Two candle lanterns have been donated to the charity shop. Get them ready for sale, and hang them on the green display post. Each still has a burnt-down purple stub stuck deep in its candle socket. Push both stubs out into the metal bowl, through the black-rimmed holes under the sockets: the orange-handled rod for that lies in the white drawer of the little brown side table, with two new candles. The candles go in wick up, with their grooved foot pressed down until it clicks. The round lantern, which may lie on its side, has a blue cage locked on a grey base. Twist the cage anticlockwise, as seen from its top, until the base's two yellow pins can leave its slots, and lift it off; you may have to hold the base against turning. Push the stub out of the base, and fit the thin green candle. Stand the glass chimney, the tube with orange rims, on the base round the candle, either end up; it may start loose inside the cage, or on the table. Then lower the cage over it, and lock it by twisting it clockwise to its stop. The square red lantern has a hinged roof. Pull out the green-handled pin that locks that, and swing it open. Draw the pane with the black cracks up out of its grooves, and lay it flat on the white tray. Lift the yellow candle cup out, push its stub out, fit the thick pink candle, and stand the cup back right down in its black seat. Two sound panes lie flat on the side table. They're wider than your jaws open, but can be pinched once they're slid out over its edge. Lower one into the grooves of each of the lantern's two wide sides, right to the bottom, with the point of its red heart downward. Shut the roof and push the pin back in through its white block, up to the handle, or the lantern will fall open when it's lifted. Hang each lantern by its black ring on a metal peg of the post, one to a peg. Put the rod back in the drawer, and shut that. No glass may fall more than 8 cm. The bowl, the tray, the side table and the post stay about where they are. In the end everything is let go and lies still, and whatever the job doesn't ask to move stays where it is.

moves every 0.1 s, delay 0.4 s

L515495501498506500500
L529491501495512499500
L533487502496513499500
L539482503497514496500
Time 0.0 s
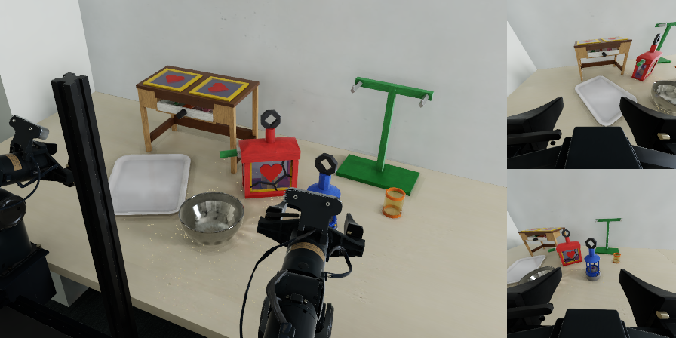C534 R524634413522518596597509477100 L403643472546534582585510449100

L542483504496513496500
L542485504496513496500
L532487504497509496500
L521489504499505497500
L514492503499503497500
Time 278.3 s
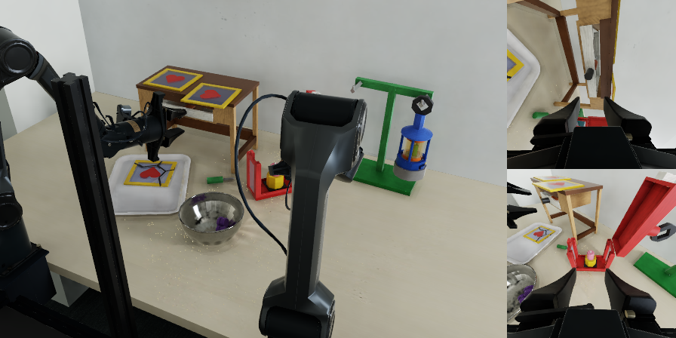C534 R519651477470554579594500535049 L455642512561519577515402512041

L497463510512497491500
L500464509512498492500
L503464508512499493500
L504465507512500494500
L504465507512500494500
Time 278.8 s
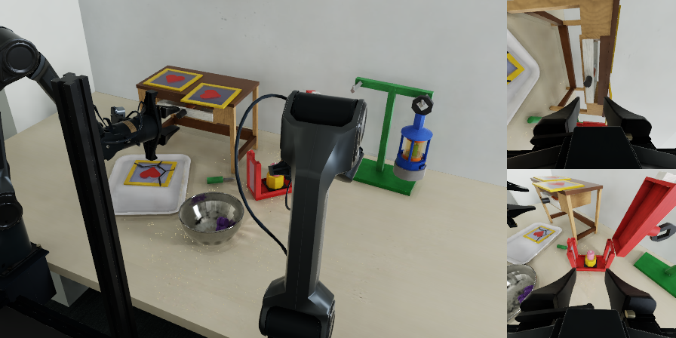C534 R519651477470554579594500535049 L452641514557516580509401513041

L505465507512500495500
L505468506511500495500
L504474504508501497500
L502483502505501498500
L501492501
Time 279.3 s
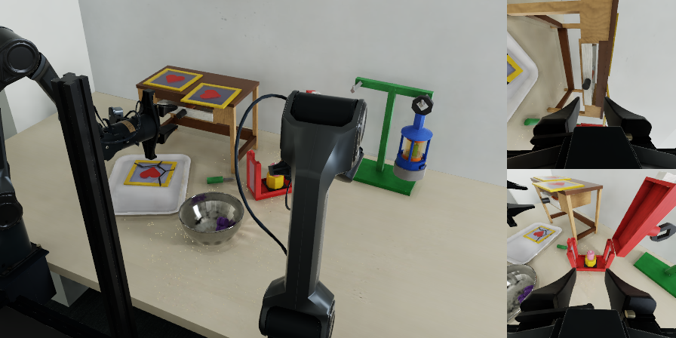C534 R519651477470554579594500535049 L451640514556513582506401512041

L502498500
hold
hold
hold
hold
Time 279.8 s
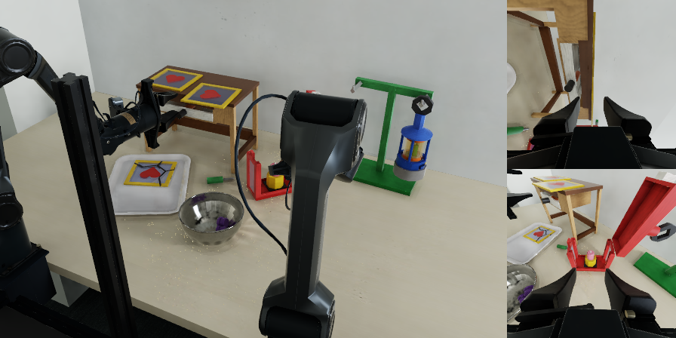C534 R519651477470554579594500535049 L452633516557504582502400504041

L506501504500499500500
L510500508
L512502510500498501500
L509506508
L506509507498498502500
L505510507497499502500
L505510507497499502500
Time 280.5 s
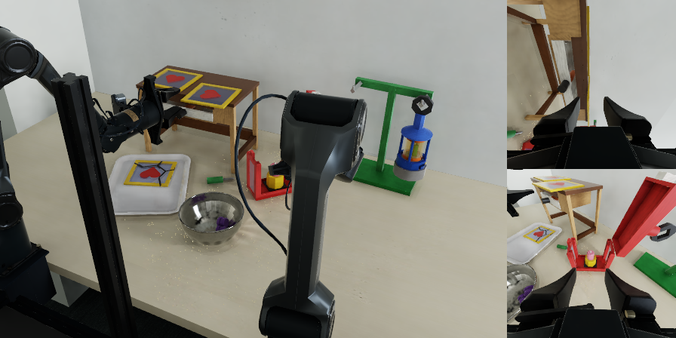C534 R519651477470554579594500535049 L454630518557501582501400501041

L505510508497499501500
L504509508497499501500
L504509508497499501500
L503509505497499502500
L501510504497499502500
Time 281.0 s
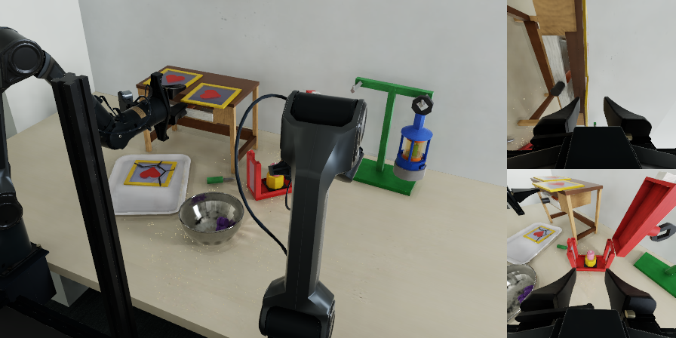C534 R519651477470554579594500535049 L457630521556501583502400500041

L499510502497499502500
L499510502497499501500
L498509502
L498509502
L499507502
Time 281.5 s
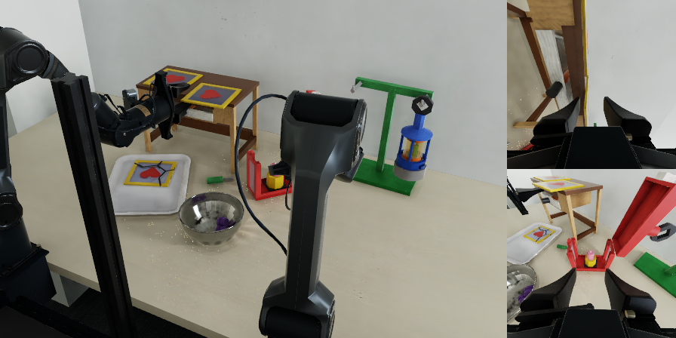C534 R519651477470554579594500535049 L459630522556501583502400500041

L499505501
L499503500
hold
hold
hold
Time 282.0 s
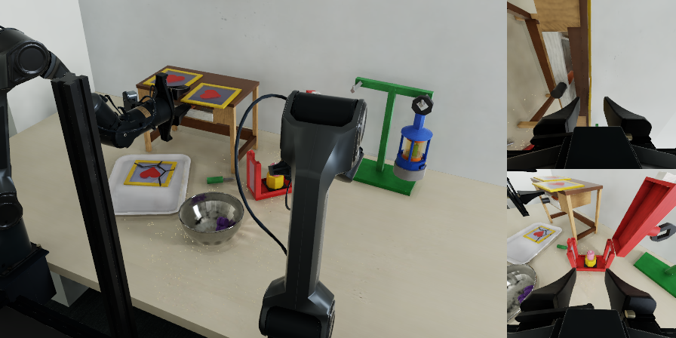C534 R519651477470553579594500535049 L458632523556503583503400502041

L500500500500500500460
L500500500500500500460
L500500500500500500473
L500500500500500500493
hold
hold
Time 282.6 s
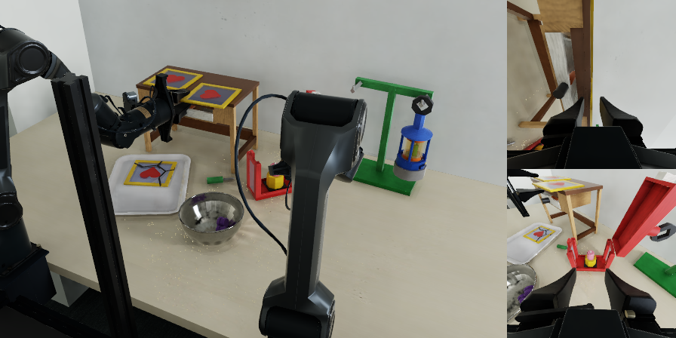C534 R519651477470553579594500535049 L458632523555504583503400503017

hold
L499488500
L499475500
L501470499501501502496
L503468499504502503496
L509469497510504505496
L514472495514507508496
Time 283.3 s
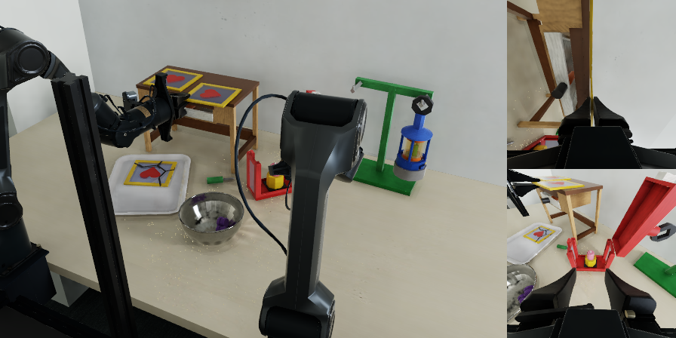C534 R519651477470553579594500535049 L458631523555505583503400504004

L519475492517509511496
L523476490519511512496
L525477490520512513496
L525478490520512513496
L526482489519512513496
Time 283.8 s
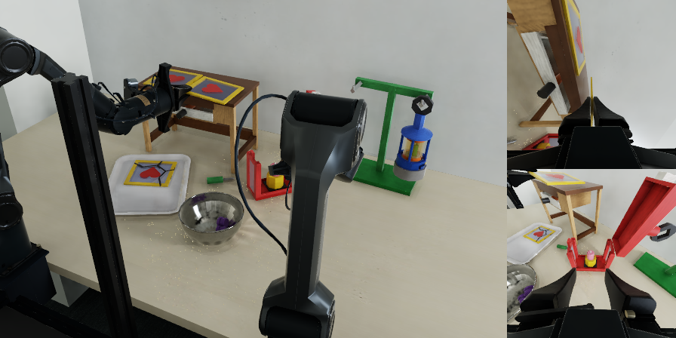C534 R519651477470553579594500535049 L460626522558507581514401499004

L525485489518511513496
L525485489519511513496
L525485489519511513496
L526485487519512513496
L526486487519512513496
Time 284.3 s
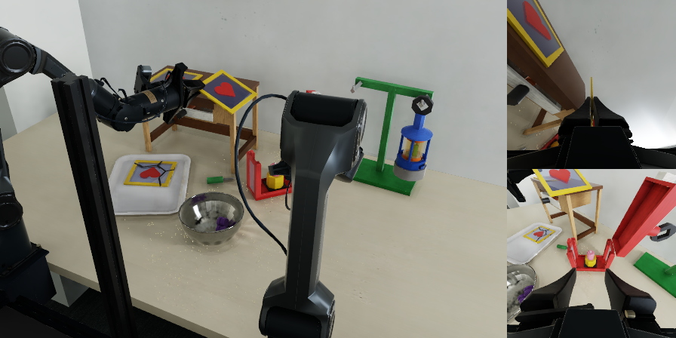C534 R519651477470553579594500535049 L469623518569504572531409475004

L526487486519512513496
L526487486519512513496
L525487485520512513496
L525487485520511513496
L525488485520511512496
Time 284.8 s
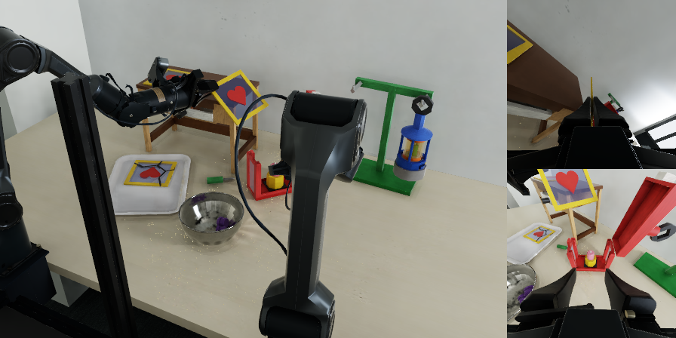C534 R519651477470553579594500535049 L477622515578505562544425451004

L525489485519511512496
L524489486519511512496
L524489485519511512496
L524489484520511512496
L524490483520511512496
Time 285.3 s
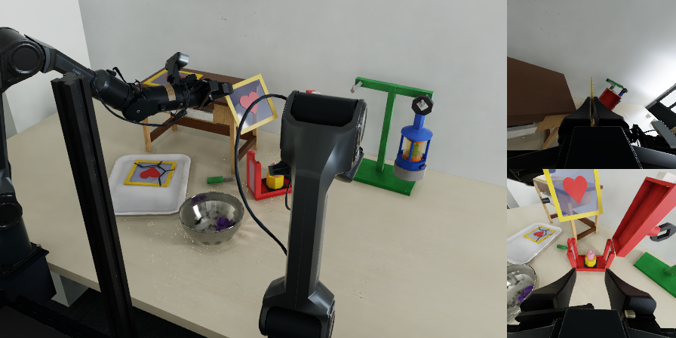C534 R519651477470553579594500535049 L486621510585510551548449429004

L524491483520511512496
L523491484519511511496
L517491488514508507496
L513493490511506505496
L512496491510505504496
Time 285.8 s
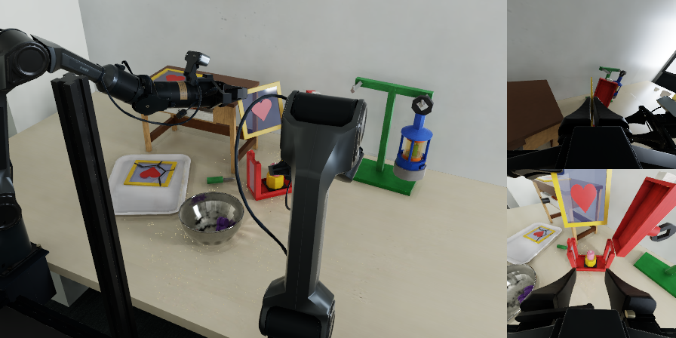C534 R519651477470553579594500535049 L495622506589517541544477413004

L509494493507504502496
L507495494505503500496
L505495496503502498496
L504496497503502497496
L504497497502502496496
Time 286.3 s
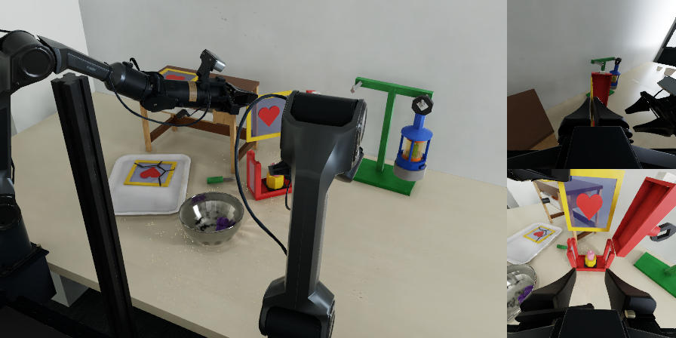C534 R519651477470553579594500535049 L500624502590523536538497408004

L504497496502502496496
L503497496501502496496
L503494496501501496496
L503491496501501496496
L503489496501501495496
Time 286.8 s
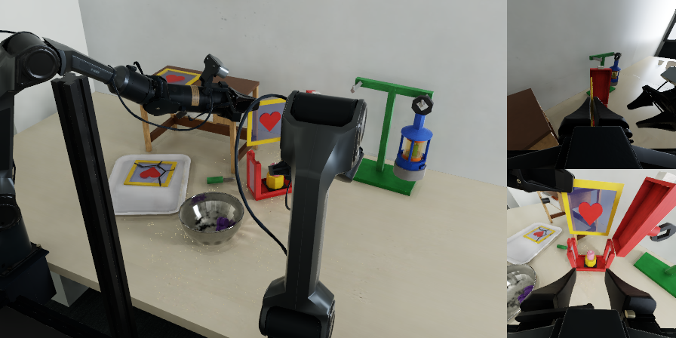C534 R519651477470553579594500535049 L501627502590525536537501407004

L503488496501502495496
L503488495501502496496
L503488495500502496496
L503490496500502497496
L502491497501501497496
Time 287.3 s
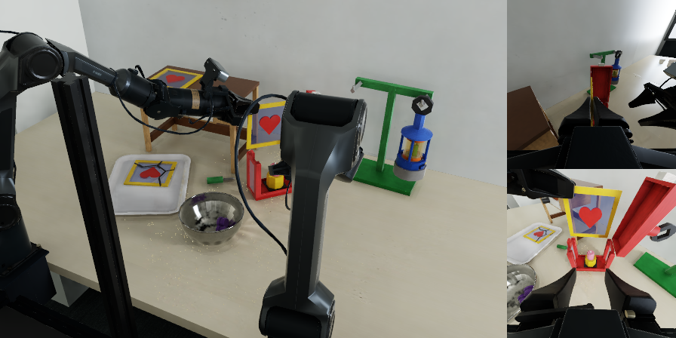C534 R519651477470553579594500535049 L501629502590524536537501407004

L502492498
L501493499
L500495500
L500496501
L500498501
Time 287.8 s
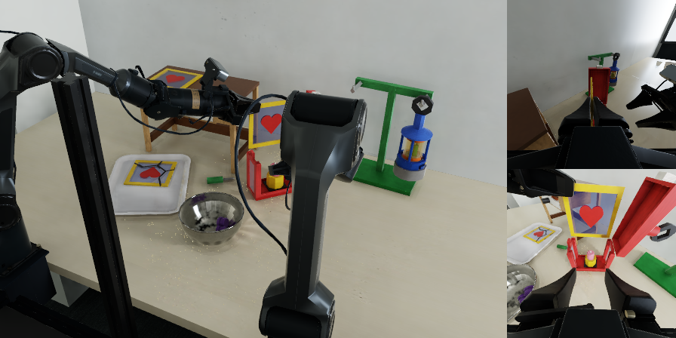C534 R519651477470553579594500535049 L502628501591522535536501407004

hold
hold
hold
L500503501
L500506501499500499496
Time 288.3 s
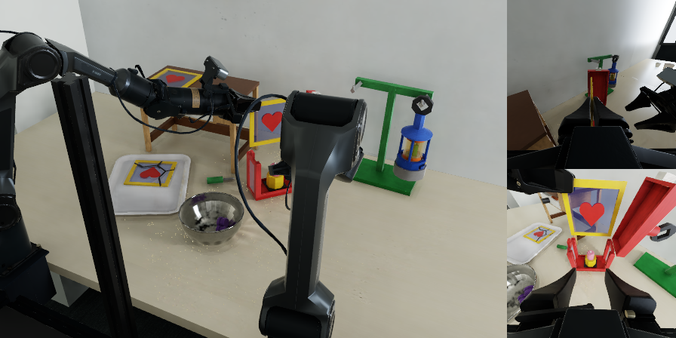C534 R519651477470553579594500535049 L502627501591521535536501407004

L500508501
L500512502498500500496
L499514502
L499514502497500502496
L498512501
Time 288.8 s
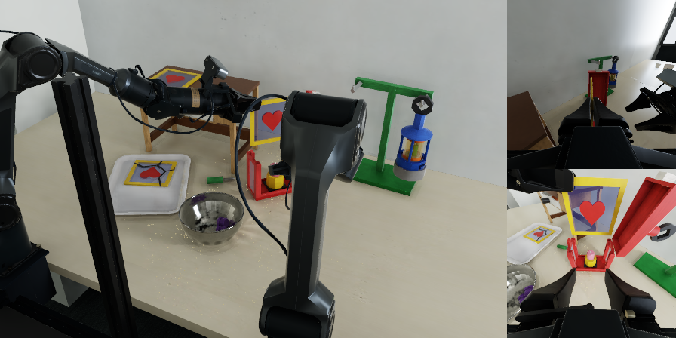C534 R519651477470553579594500535049 L502626501592520535536501407004

L498511501
L499511500
L499511500
L499510500
L499507500
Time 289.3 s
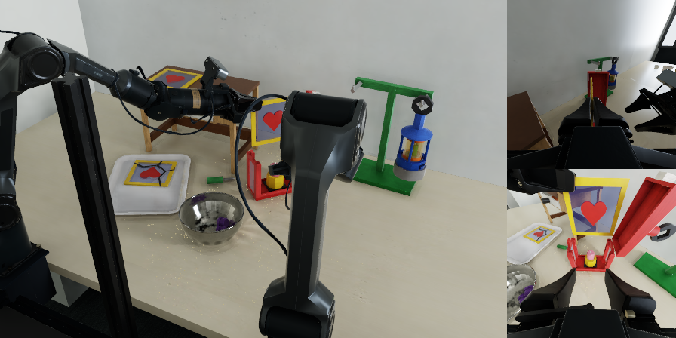C534 R519651477470553579594500535049 L502626501592519535535500406004

L499503501
hold
hold
hold
hold
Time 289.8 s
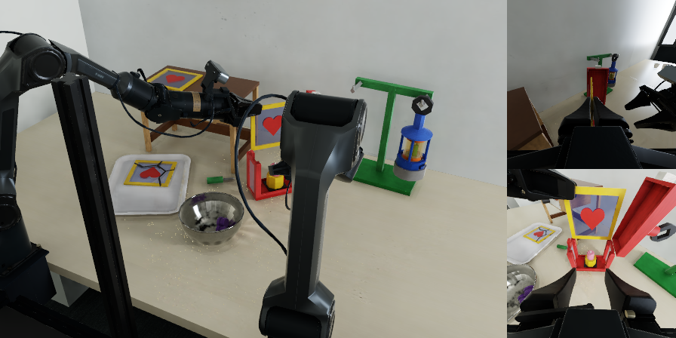C534 R519651477470553579594500535049 L502629501592521534535499406004

hold
hold
L500501501
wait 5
L500501500
L500502500
L500504500500499500496
L499505500
L499505500
L500505500
L500506500
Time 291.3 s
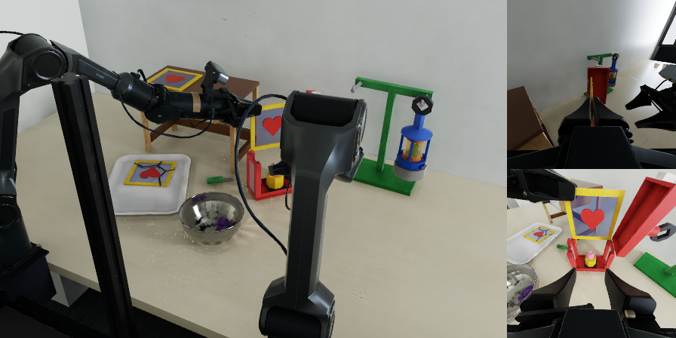C534 R519651477470553579594500535049 L502630501592521534535498406004

L500507500
L500506500
L500504500
hold
hold
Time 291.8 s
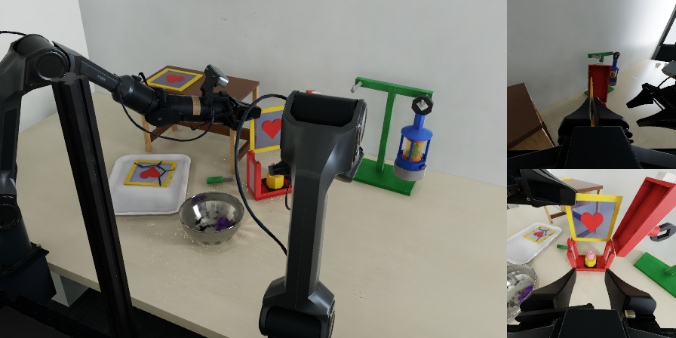C534 R519651477470553579594500535049 L502632501591521535536498407004

hold
hold
L501508499
L501516500
L500522500
L500525500
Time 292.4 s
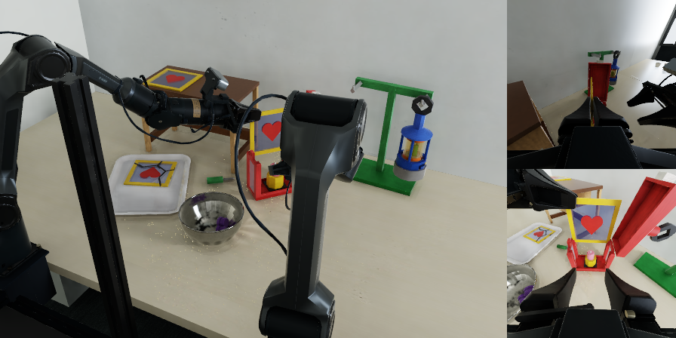C534 R519651477470553579594500535049 L502633501591521535536498407004

L500525500
L500523500
L500523501
L500521500
L500516500
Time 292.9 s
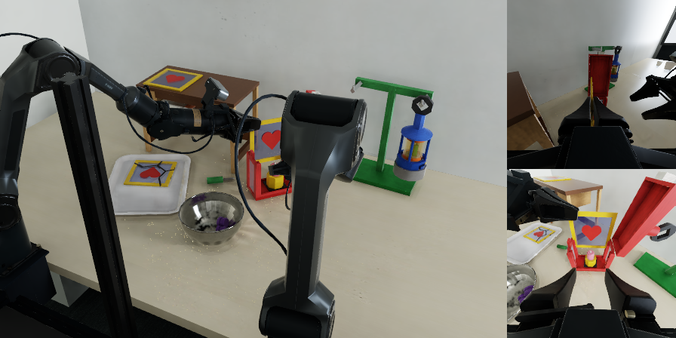C534 R519651477470553579594500535049 L502641501591521535536498407004

L500513500
L500511500
L500510500
L500511500
L499511500
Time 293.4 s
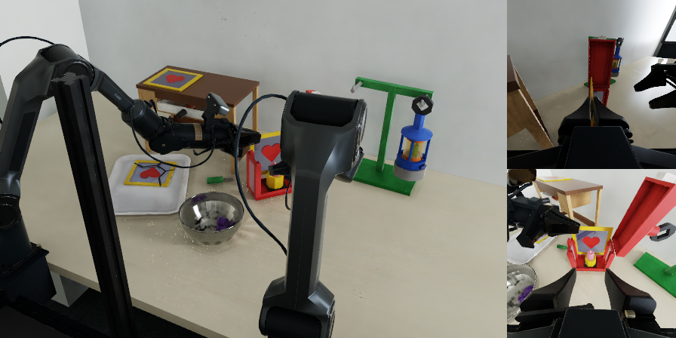C534 R519651477470553579594500535049 L502648501591521535536498407004

L499511500
L499510500
L500507500
L500505500
L499503500
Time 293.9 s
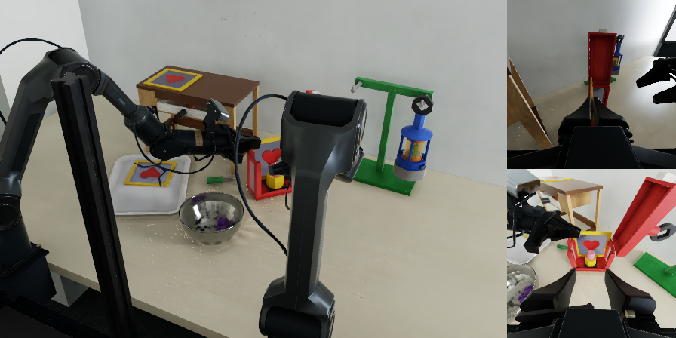C534 R519651477470553579594500535049 L502652501592520535536498407004

L499502500
L499502500
L500502500
L500502500
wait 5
L499501500500500500514
L499501500500500500506
hold
hold
hold
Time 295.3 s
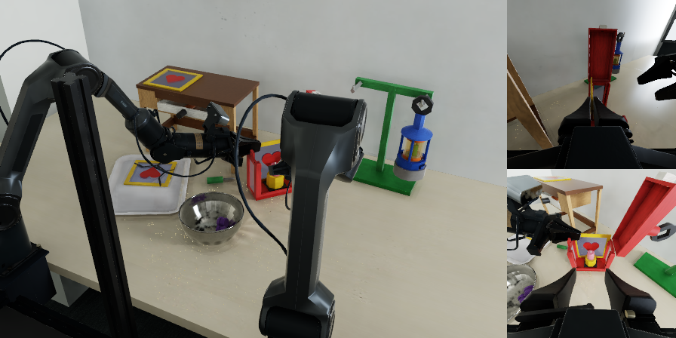C534 R519651477470553579594500535049 L502654501592521535536498407005

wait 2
L500493500
L501485500
L501478500
L501472500
L495456498498496502540
L489441496496491503540
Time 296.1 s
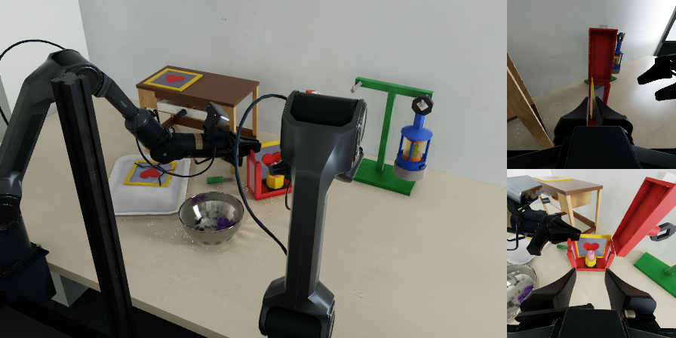C534 R519651477470553579594500535049 L502653501591520535536498407010

L483436506493486504537
L480440517490482504518
L477460530489482505506
L476475536489484505500
L475486539491485505500
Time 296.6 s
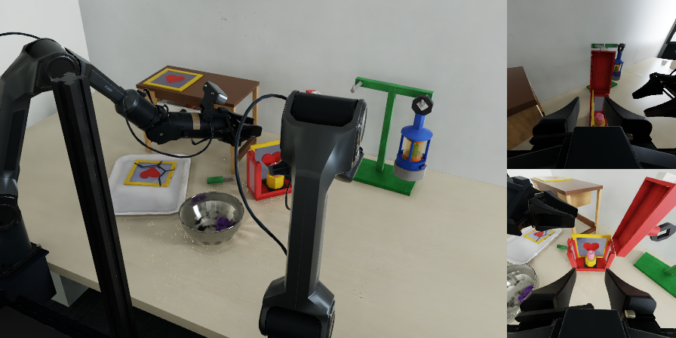C534 R519651477470553579594500535049 L500638501589523540541498409047

L473492540492486505500
L471494538492487504500
L470495537493487504500
L478495526495491503500
L479493526496491503500
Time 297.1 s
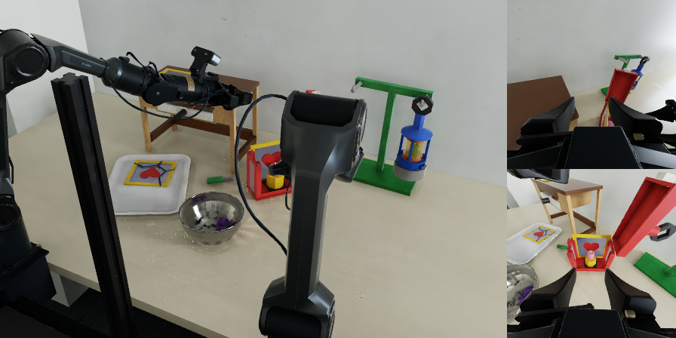C534 R519651477470553579594500535049 L491626513576534555561489421059

L477492529495491502500
L476492531495490502500
L472493534494489503500
L471494534494490504500
L471493535494490504500
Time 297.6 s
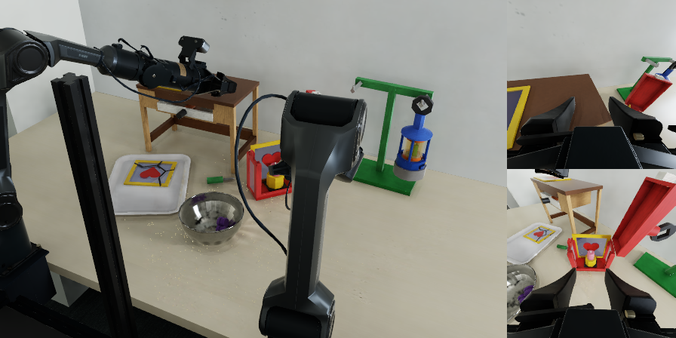C534 R519651477470553579594500535049 L481625526566542562572487432059

L479494525495493503500
L478495524495493503500
L475496526495492503500
L471495529494491503500
L476496523495493502500
